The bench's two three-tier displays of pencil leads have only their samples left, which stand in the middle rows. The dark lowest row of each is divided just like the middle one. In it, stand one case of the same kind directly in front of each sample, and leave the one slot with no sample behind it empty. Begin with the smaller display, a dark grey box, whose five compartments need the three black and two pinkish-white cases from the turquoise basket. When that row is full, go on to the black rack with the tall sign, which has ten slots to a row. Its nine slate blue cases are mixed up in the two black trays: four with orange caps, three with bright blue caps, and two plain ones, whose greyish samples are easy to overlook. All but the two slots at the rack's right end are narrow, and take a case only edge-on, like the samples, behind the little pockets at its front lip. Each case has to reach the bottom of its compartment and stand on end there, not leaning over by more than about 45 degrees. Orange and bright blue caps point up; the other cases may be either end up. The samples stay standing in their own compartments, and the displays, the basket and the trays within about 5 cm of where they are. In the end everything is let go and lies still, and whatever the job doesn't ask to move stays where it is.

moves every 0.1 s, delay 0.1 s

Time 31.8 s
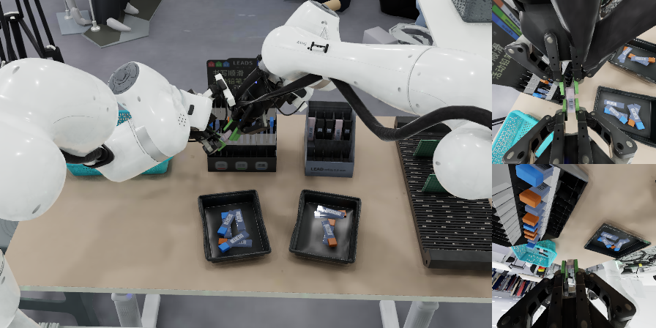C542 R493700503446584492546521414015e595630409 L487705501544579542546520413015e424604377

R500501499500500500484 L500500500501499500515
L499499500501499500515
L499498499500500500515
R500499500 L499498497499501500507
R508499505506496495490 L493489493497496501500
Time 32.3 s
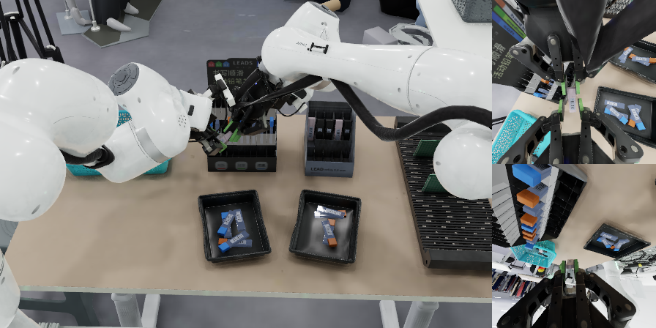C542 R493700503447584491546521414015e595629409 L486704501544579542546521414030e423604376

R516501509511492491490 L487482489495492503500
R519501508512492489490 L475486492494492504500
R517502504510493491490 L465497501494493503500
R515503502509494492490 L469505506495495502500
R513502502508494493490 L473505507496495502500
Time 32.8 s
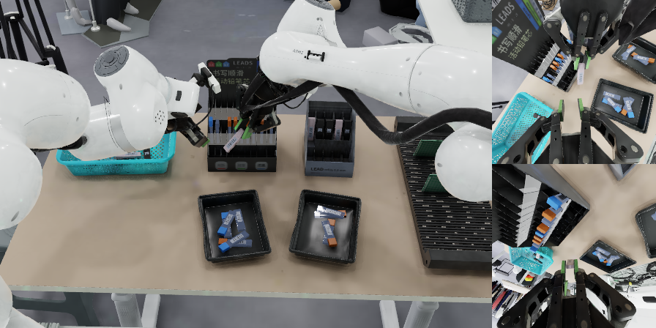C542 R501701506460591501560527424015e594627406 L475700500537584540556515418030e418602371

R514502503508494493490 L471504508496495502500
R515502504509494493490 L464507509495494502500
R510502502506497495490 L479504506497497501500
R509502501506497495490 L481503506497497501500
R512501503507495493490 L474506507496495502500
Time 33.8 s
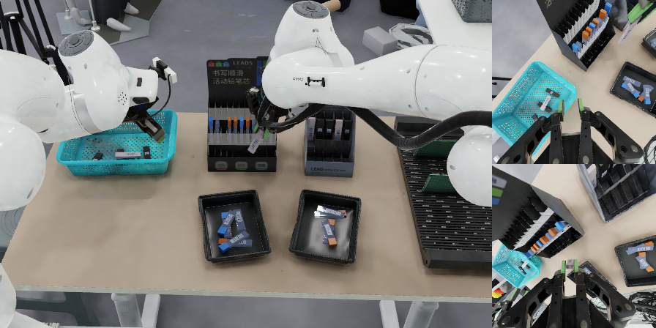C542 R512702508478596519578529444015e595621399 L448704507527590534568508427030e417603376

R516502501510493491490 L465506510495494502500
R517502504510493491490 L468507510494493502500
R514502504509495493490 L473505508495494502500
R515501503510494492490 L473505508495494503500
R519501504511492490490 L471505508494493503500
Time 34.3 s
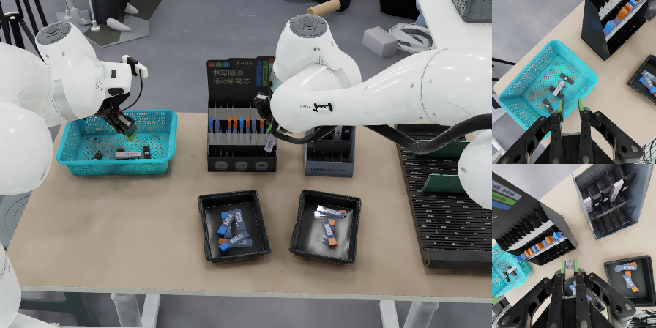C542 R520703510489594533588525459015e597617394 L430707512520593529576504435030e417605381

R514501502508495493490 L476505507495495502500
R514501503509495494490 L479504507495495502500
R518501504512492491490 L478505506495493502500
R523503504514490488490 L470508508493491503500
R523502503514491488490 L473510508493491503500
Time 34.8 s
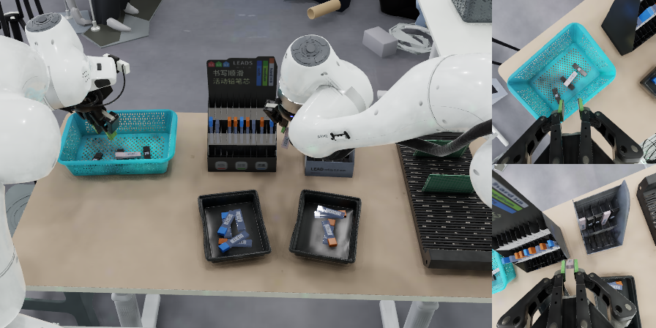C542 R529703512498587549596516476015e599614390 L417710515514597522584501445030e417607388

R520501505514491489490 L482513506493491503500
R520501504514491489490 L484516505493491503500
R518504503511493491490 L487517503493492503500
R514504503509495494490 L490516503493492503500
R507504502505497497490 L495510502496495502500
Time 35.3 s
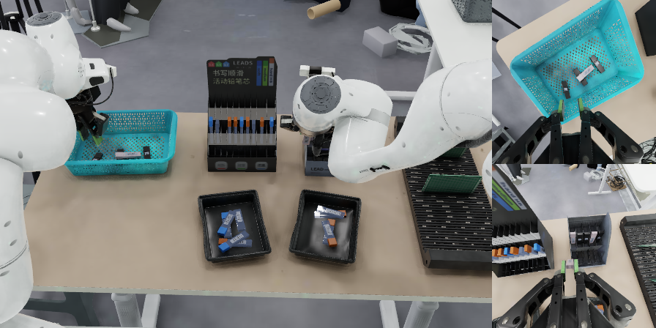C542 R539705513504574567600501493015e601611386 L408718518506599512591499460030e418611397

R505505502502499499490 L496508501496496502500
R504505501 L496507500496495502500
R503506501 L496509501496495502500
R503506501 L499506502498497502500
R502506501 L498506500497496502500
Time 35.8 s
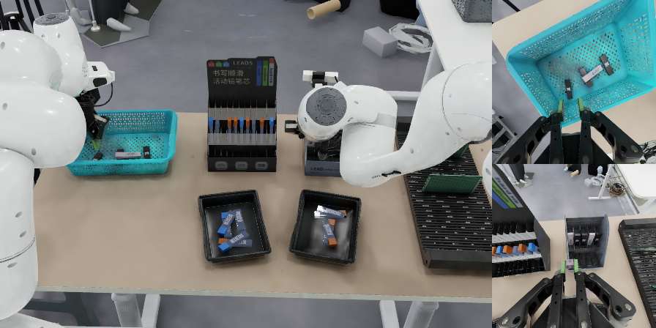C542 R541706514504572569600500494015e601611386 L406722518503600506594499467030e420614402

R502506501 L497505500496495502500
R502506501 L496507501496495502500
R502506501 L497506501497496501500
R502506501 L499503500
R502506501
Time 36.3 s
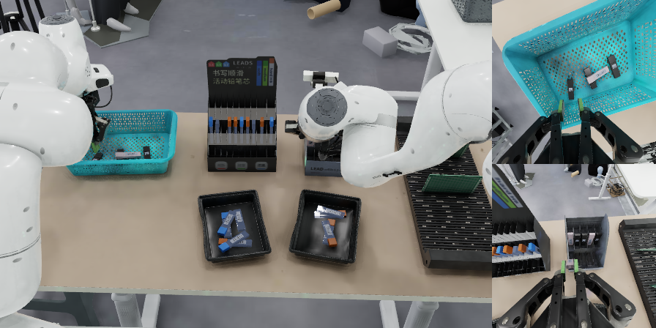C542 R542706514504572569600500495015e602611386 L404725518501600500597499475030e421616406

R502505501
R502505501
R502505501
R502505501
R502505501
R502505501
R502505501
R506507503 L500509500
R510509504500501499490 L500518500
R509516503 L500524501
R501517502 L500522501
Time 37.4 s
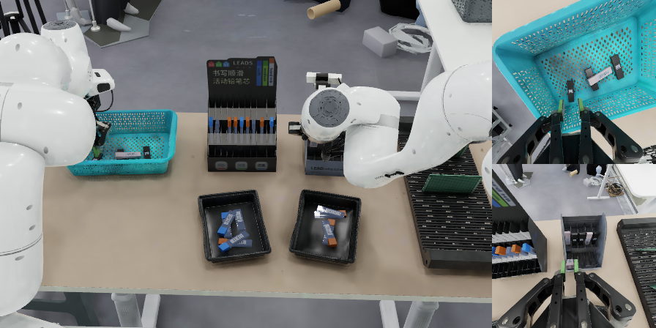C542 R544709514505572569600499494016e601611387 L404730518501600500597499475030e421618408

R497517501 L500516500
R499518502 L500513500
R499519503 L500508501
R499519503 L500505501
R499515502 L500502501
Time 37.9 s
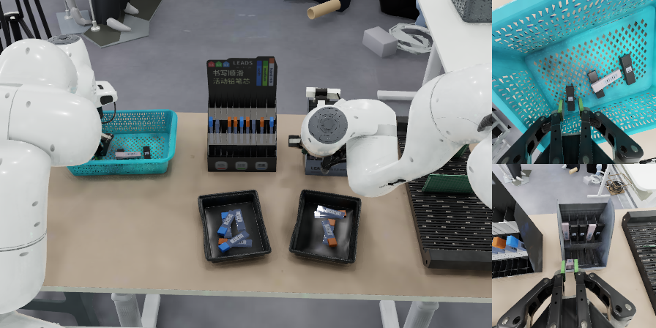C542 R544718514505572569600499494016e599614390 L404737518500600500597500475030e422620411

R501519500 L500502501
R501520500 L500501500500501500470
R502521500 L500501500500501500470
R500500500500500500490
L500500500500500500509
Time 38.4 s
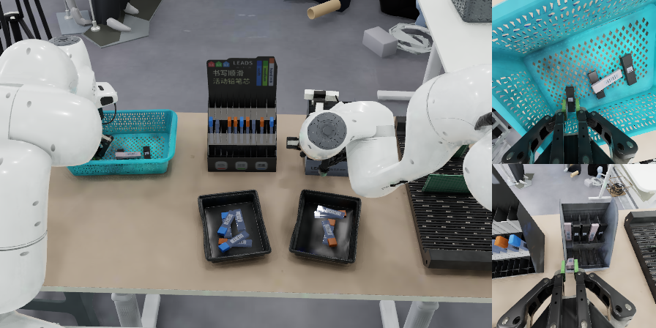C542 R543718514504571571600500494016e598614390 L404737518500600500597499475016e422620411

R500495500 L500500500500500500511
R500495500 L500500500500500500511
R500496500 L500500500500500500510
hold
hold
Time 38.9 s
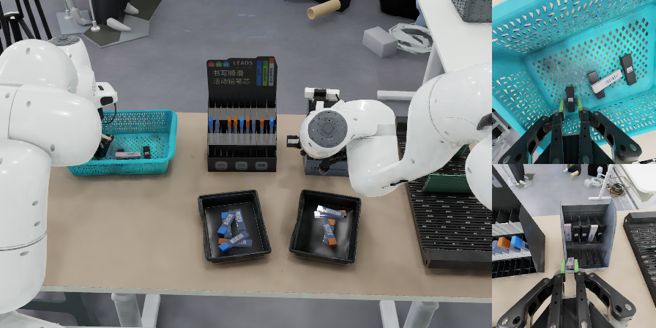C542 R543717514504571571600500494016e598614390 L404737518501600500597499475026e422620411

hold
hold
R502497503 L500500500500500500474
R504495506499501500490 L500500500500500500474
R505498506 L500500500500500500478
R503503503498501499490 L500499500500500500485
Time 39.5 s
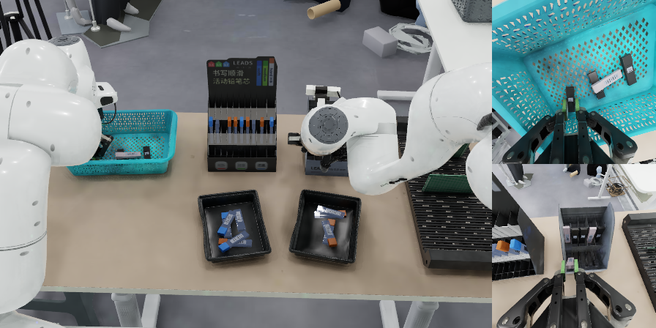C542 R544716516505571570600500493016e599614390 L404737518501600500597499475015e422620411

R500511501 L500499500500500500485
R499514501 L500499500500500500485
R499514501 L501490500
R501516500 L502481499501501500490
R502516500 L506469498503504499490
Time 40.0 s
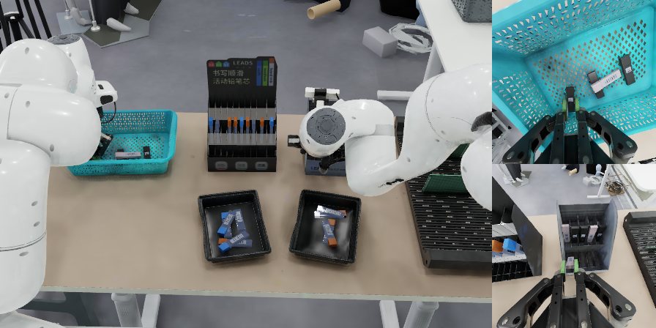C542 R544719516505572569600499493016e598615392 L405735519501600500597500474015e422619410

R502513501 L509466496504506499490
R501505501 L510469496504506499490
R500502501501500501514 L516474495504505499490
R500502501501500501510 L522477494504506498490
R500502500500500500510 L525477493504506498490
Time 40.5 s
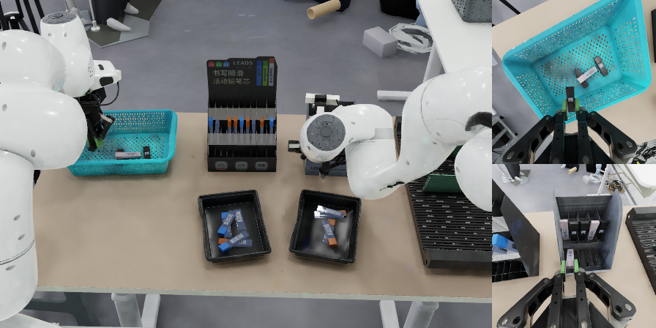C542 R545723516505572569600500493019e597616393 L411719518503600507594500465015e420613400

L528484492504506498490
L531492491504506499490
L536498491505506499490
R500494496 L534496492505505498490
R500488492 L533495491505505498490
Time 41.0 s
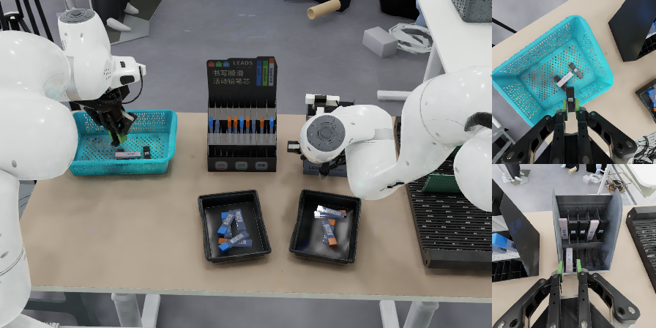C542 R544723516506572569600499493026e597616393 L427713514507599515589500455015e421608391

R500484488 L534496491504506498490
R500482486496502503500 L536497491505506498490
R500482487493504506500 L534497492505506498490
R501482489492505506500 L529497492504505498490
R498482488491506506507 L530497492504506498490
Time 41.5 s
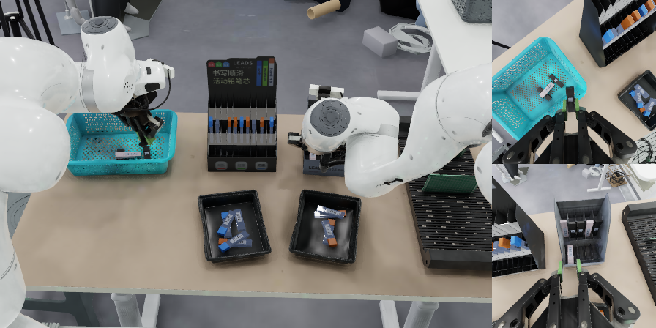C542 R544715511504576565599505489026e601612388 L445710510512597522584502446015e421606385

R492481486489507508507 L532496493505507498490
R493483490491505507505 L525498494505506498490
R486487494491505507500 L524499493505506498490
R477492496489507509500 L526497494506508497490
R468490498486508511500 L535496491506509497490
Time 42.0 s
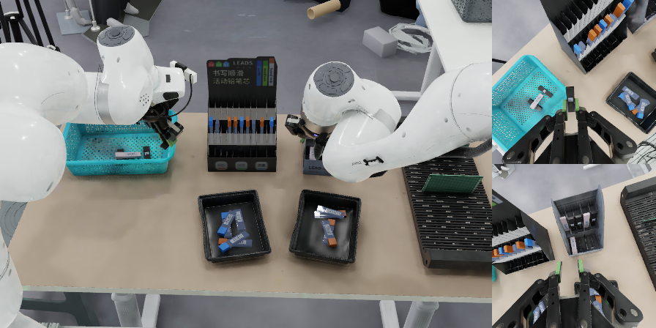C542 R539707506499585552596516475033e603610384 L459709507518594528577505436015e421605381

R468489499486509511500 L530497492506509497490
R470492501486508511500 L524498494506508497490
R469493500486508511500 L524498494507509496490
R469491500487508511500 L522498494507509497490
R470491499487508511500 L521498495507509497490
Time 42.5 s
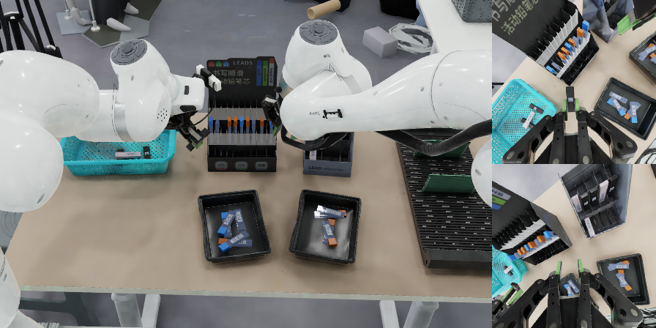C542 R523702506488594531585526455033e598614391 L474707504527589536566510425015e422604378

R471492499487508511500 L519498495506509497490
R473492500487508511500 L518499496506508497490
R476492500487509511500 L515498496506508497490
R476493499486509512500 L515498496507509497490
R479493500487508512500 L512499496507509497490
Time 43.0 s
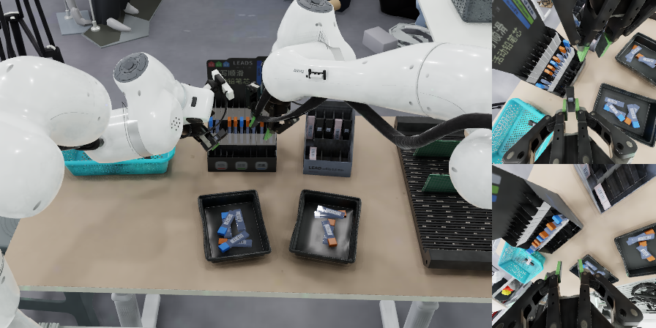C542 R509698505472595512571529435033e595620398 L483705502537584541553516417015e423604377

R482494500488507510500 L510499497506508497490
R489496500492505506500 L506500499504505498490
R490496499493504506500 L502500500
R491496499493505507500
R492496499493504507500
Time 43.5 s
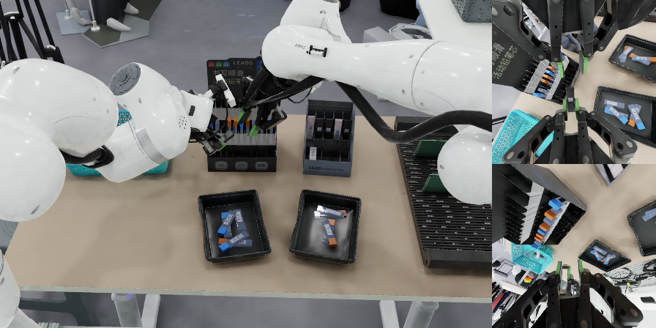C542 R502696505459591500558526423033e594625404 L487705501544579543546521414015e424604377

R493497500495503504500
R492497499494504505500
R492497499492505506500
R493497500492505508500
R495497501495503505500
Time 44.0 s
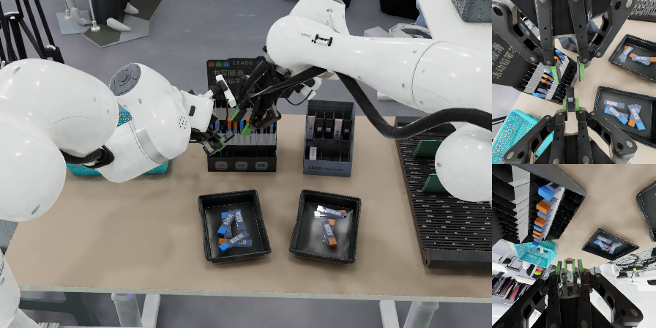C542 R498695505449586493549522416033e595627407 L487705501544579543546521414015e424604377

R497498500498501502500
R498499499
hold
hold
hold
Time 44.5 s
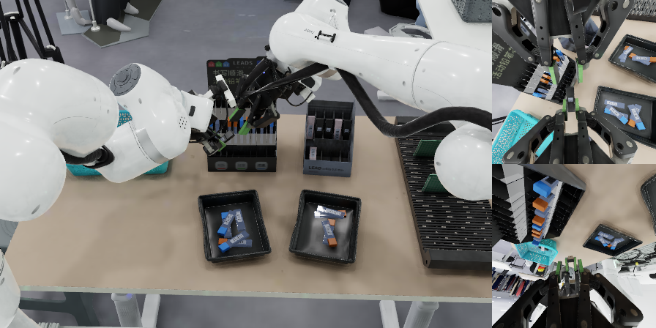C542 R497695505447584491547521414033e595628408 L487705501544579543546521414015e424604377

hold
R496505498
R492511496
R490515497
R491514499
R496507500500501500467
R499502500500501500467
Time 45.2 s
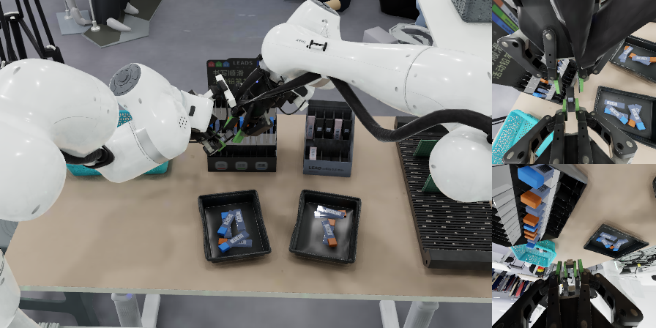C542 R494700503447584491547521414031e593629409 L487705501544579543546521414015e424604377

R500499500500500500470
R500500500500500500479
R500500500500500500484
R500501500500500500484
R500500500500500500484 L500500500500500500515
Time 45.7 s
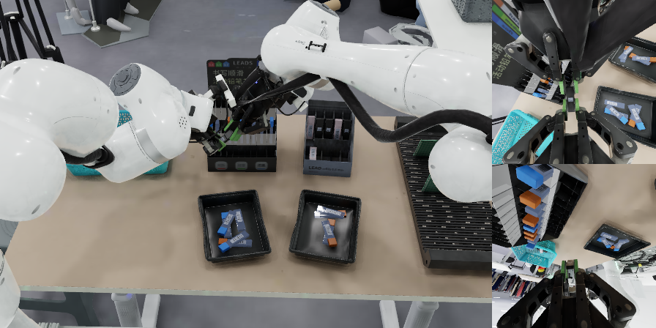C542 R493700503447584491546521414015e593629409 L487705501544579543546521414015e424604377

L500500500500500500515
L499499499500500500515
L499497499500500500507
R511501504506496496490 L493488494497501503500
R521501508511492491490 L486480489495502507500
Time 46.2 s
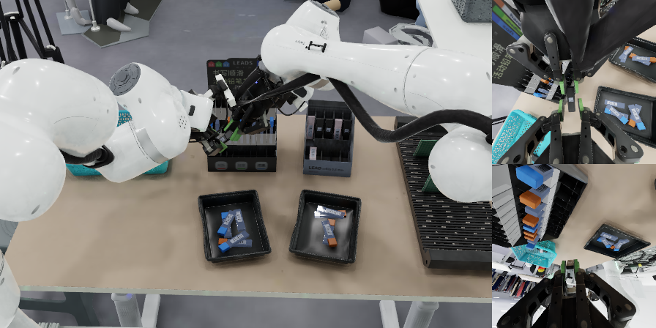C542 R494700504447585492548521415015e593629408 L487704501543579542546521414030e423604377

R529501507512492489490 L473486497494502508500
R529501503510493491490 L466499508495501507500
R528503502508494493490 L470508515496501506500
R526503503508495493490 L473506516496501506500
R525503503508495493490 L472504515496501505500
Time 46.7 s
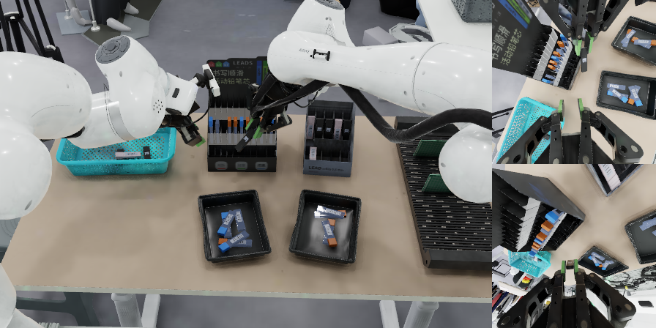C542 R508701507462592502562527426015e595624404 L473701503535587534541519411030e420603375

R527502503509494493490 L467508518496501506500
R518501501506496495490 L480506512498501504500
R520501501506496495490 L481504511497501504500
R524503502508494493490 L475505513496502505500
R529503503509494492490 L468507517496502506500
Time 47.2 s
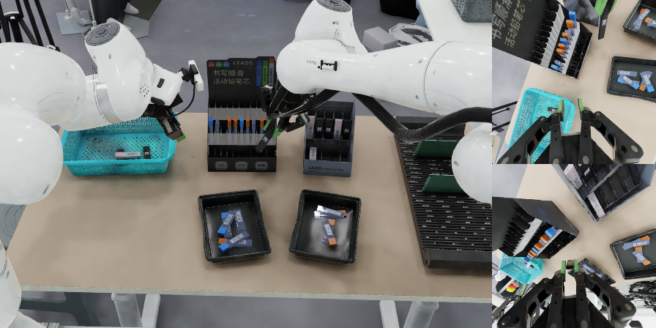C542 R519702509472595511572529436015e598620399 L461704509529591529537517409030e421605381

R530501502510494492490 L472507517496502506500
R532502503511493491490 L474507515495501507500
R527503502509495493490 L477505512496501506500
R527502502509494493490 L478504513496501506500
R530502504511492491490 L477505512495502506500
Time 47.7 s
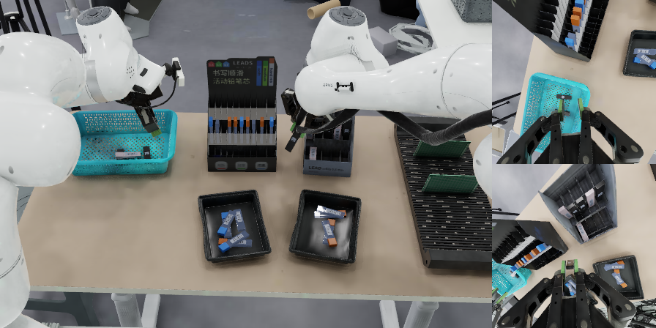C542 R534703510483595525582527450015e602614392 L447708517519596521533514407030e423608390

R526502502508495493490 L479504511496501505500
R523502500508495493490 L482505511496501506500
R525501503511492490490 L482509508495502508500
R533502504514491488490 L478514511494501509500
R531503501514491489490 L481516512494502508500
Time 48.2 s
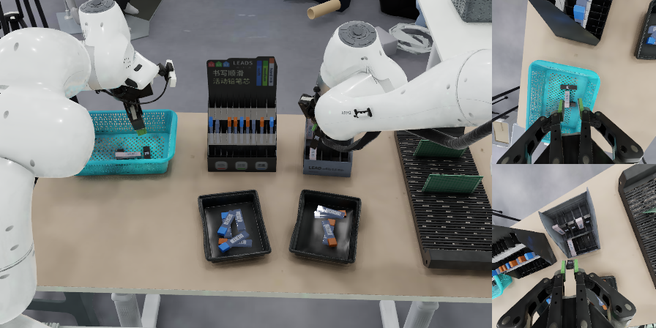C542 R546703513493592538591522464015e605611388 L438711522510599514529510405030e425611397

R525501502514491489490 L487517507494502508500
R525501503514491489490 L488517505494502509500
R522501502513492489490 L491515504494501509500
R519500502512492490490 L493514503495501508500
R511500500508495494490 L495507503497501505500
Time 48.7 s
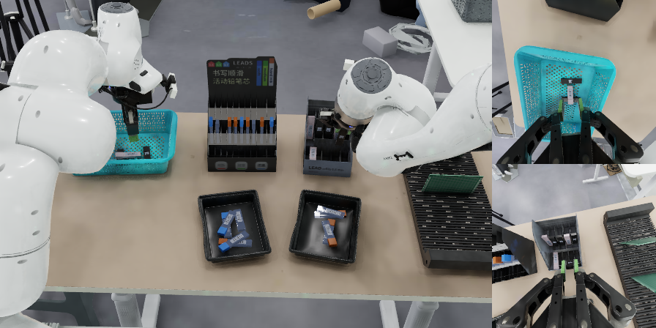C542 R561704514503579561599507486015e609608382 L431721526495600502524503403030e429619408

R509502500506497496490 L495506502497501505500
R508503501505497496490 L494505500497501506500
R508504501505497497490 L495507502496501506500
R506503501503498498490 L497505502498500503500
R504504500 L497501501
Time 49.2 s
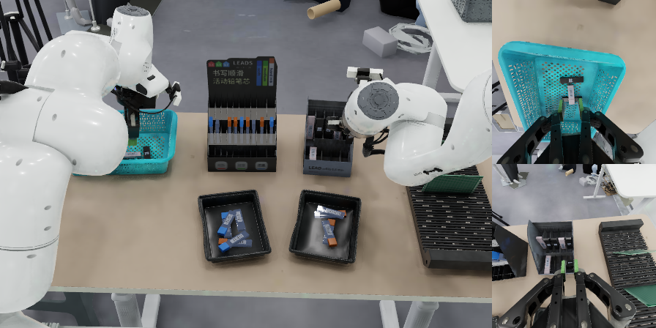C542 R565705515505573569600500492015e610608382 L429724526486599497521500402030e432623412

R502505500 L498499500
R504507500
R504507501
R503504500
hold
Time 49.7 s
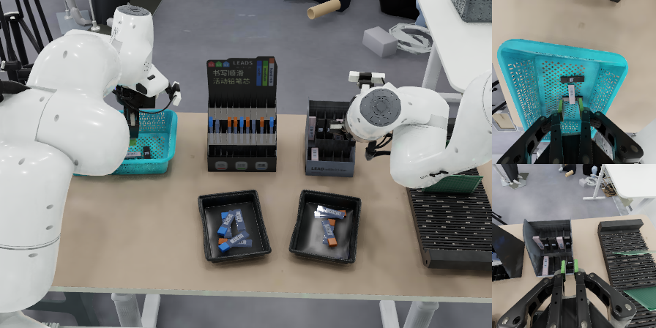C542 R567708515505572569600499493015e610608383 L429724527486599496522500402030e432624413

hold
hold
R496501497 L498509499500500501500
R493502494 L496517498500500502500
R494508495 L495524498500500502500
R499513498 L496522499500500502500
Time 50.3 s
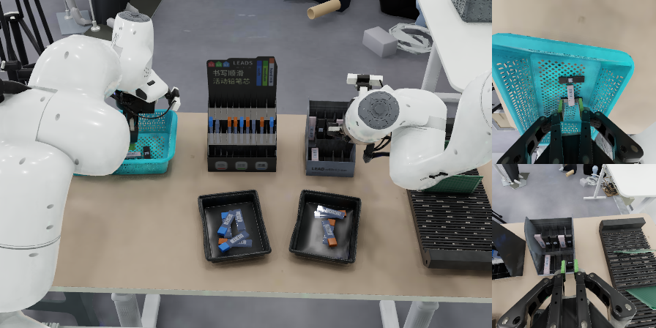C542 R565709514505572569600500493015e610608383 L428729526484599496522500402030e432624414

R501518500 L498516500
R499519501 L499512501
R499518502 L500508501
R499518502 L500506501
R499515501 L500503501
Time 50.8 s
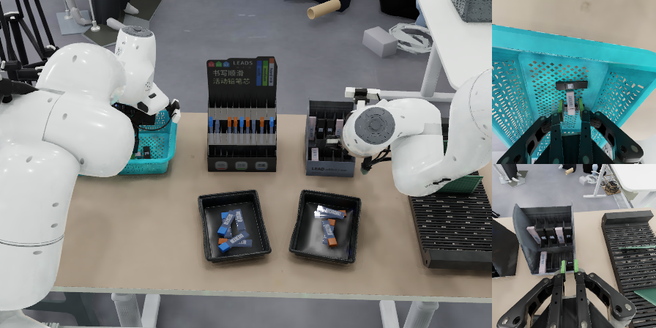C542 R566718513506572569600499493015e607610387 L427736526482598496522500402030e433626415

R499512501 L501502501
R499506501 L501502501500500500470
R499505501 L501502500500500500470
R499502501500500500514 L500501500500500500474
R499502501500500500510 L500500501500500500483
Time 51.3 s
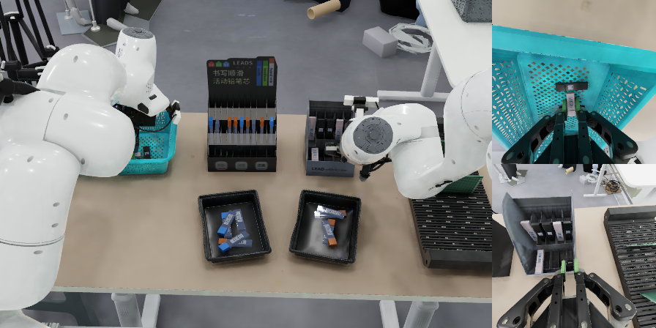C542 R566722513505572569600499493015e606611389 L427737526482598496522500402016e433627416

R499501501500500500510 L500500501500500500485
L500500501500500500485
R499491494 L501489500500499500485
R498482487 L501479500500497500490
R498468478495503504500 L506461497501491500490
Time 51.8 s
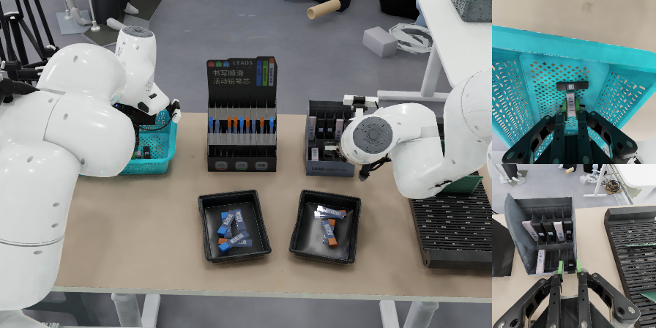C542 R565721513505572569600500493025e606611388 L427734526483598496523500403015e433626415

R498462474490507508500 L510452494502487501490
R486469482488507508507 L510460494502488501490
R473481489489506507507 L505473495501489501490
R464490495490505507505 L501483498501490501490
R465491500491505507500 L502489499503479501490
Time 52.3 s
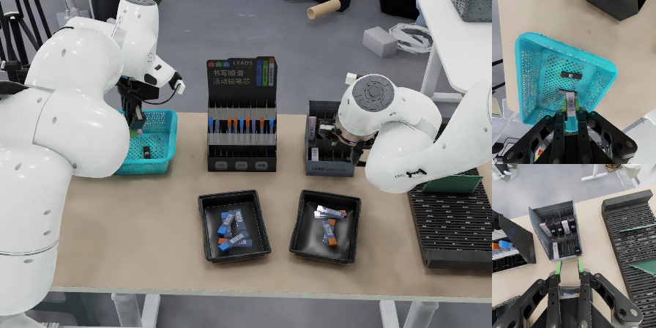C542 R557706504502582558598511481033e611606377 L430716524483598496542504409015e433621410

R466491501491505507500 L503494499505468501490
R463494501491505507500 L500501500506465501490
R477498501494503504500 L500501501504479501490
R478496501494504504500 L501499500504477502490
R472495500492506507500 L500500499506464502490
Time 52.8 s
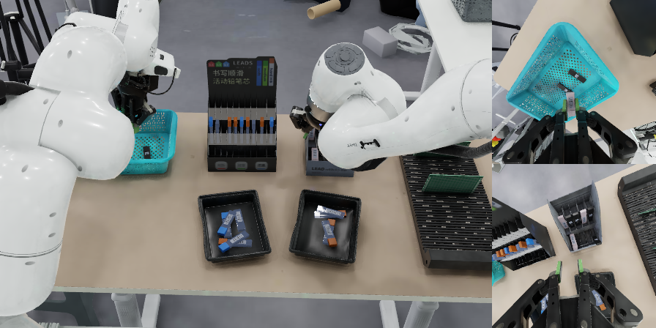C542 R542703504497589546594519471033e605608381 L431714524483598496580511441015e435621409

R466494501491505507500 L500500500506466502490e501501501
R467495501490505508500 L501500500507462501490e501501501
R468495501489507509500 L500499500508454502490
R475495500491505507500 L500499499505468501490
R476495501491505507500 L502500500506466502490
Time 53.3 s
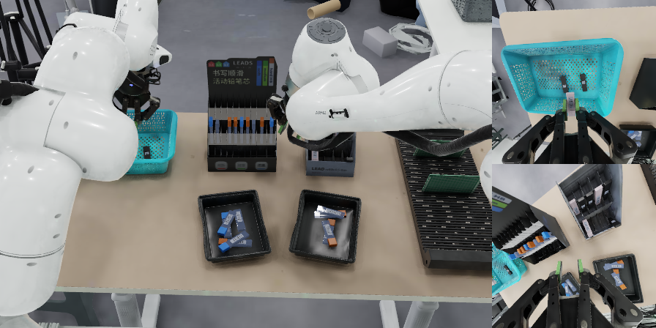C542 R526700504489594532586526457033e600612388 L431714524483598496598517509015e436622409

R473496501489507510500 L500500500509452502490
R467494500486508511500 L499499500509446503490
R468494501486508511500 L502500500509446502490
R474495501487508511500 L510499496506464497490
R475495501487508512500 L519497492505482491490
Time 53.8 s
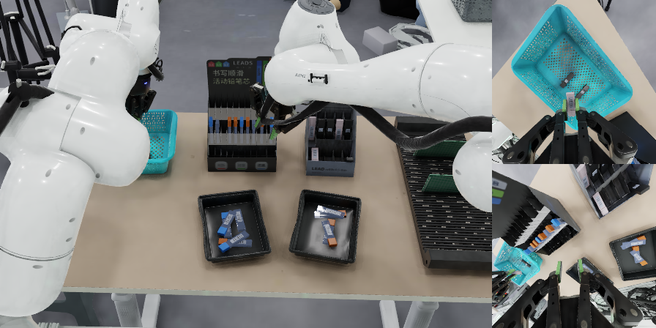C542 R512698505475596515574529439033e595618396 L431714524484599496557513582015e440623409

R479496500488508510500 L528495486504489490490
R482496500490506509500 L530496484503490491490
R486496499492505507500 L531497485502491493490
R487496499491506508500 L530497486503491492490
R486497500490506509500 L530496485503490492490
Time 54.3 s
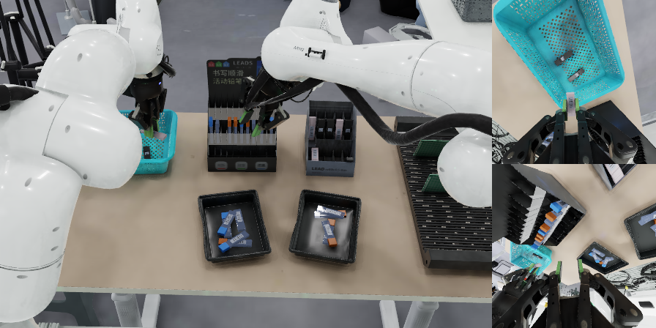C542 R503696505461592502560527425033e593624402 L446712518499600500538500592015e439617402

R488497500492505508500 L527496487503492493490
R489498500491506509500 L527497487503491492490
R488496498489507510500 L529496487504488490490
R492497500492504507500 L521498488503492493490
R497499501497501503500 L520498489503492494490
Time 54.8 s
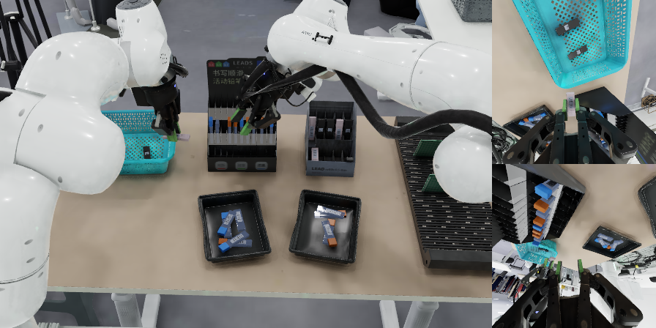C542 R498695505448585493547522414033e594627406 L460710511514599507520490597015e435612393

R497498498 L523497490503489491490
R498498498 L530495487504487488490
R500499499 L526497486504487489490
L522498490505487490490
L523498489505487489490
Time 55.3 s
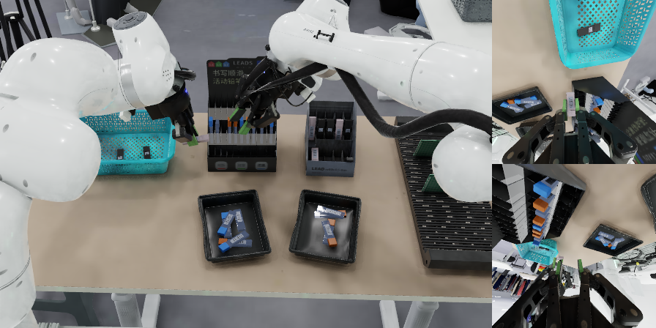C542 R497695505446584492546521414033e594628407 L473708507527595518497482598015e430607386

L519498490504487489490
L515498492504488490490
L511498495503492493490
L509499495502493494490
L508498496502493494490
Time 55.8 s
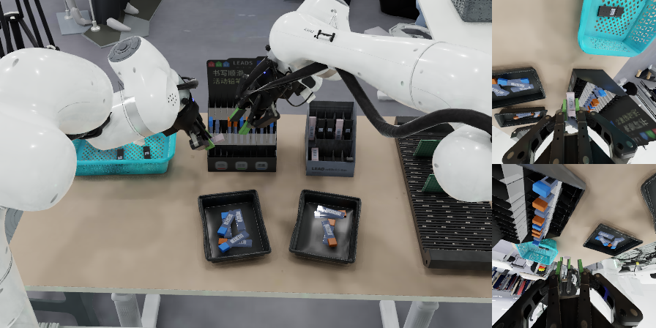C542 R497695505446584492546521414033e594627407 L481707503537588530474478594015e425605380

L509498496503493494490
L507500495502495495490
L506499497502494495490
L507498497502493493490
L508499496503492493490
